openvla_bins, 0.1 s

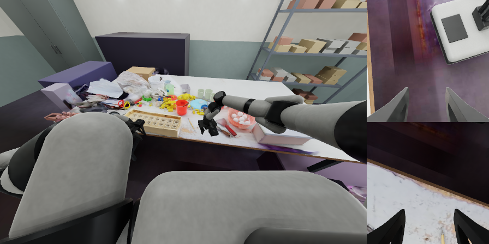R 151 70 691, 3 77 64, -97 17 -15, 49. L -254 90 641, 55 70 46, -30 68 -68, 37. Base. Camera 664, 0 -70 -72

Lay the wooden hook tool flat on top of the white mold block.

128 128 128 128 128 128 137 128 128 128 128 128 128 102 132 129 128
